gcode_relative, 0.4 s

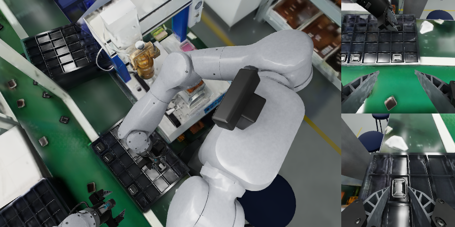R 160 153 -14, -54 16 -83, 29 96 0, 40. L 223 365 85, -13 -39 -91, -95 30 0, 81. Camera 97 167 1010, 14 -23 -96, -85 -52 0

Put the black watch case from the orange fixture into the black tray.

T1 G91 G1 X-0.3 Y-0.2 Z6.7 A0.0 B0.0 C0.0 S37.3
T2 G91 G1 X0.0 Y0.0 Z0.0 A0.0 B0.0 C0.0 S82.6
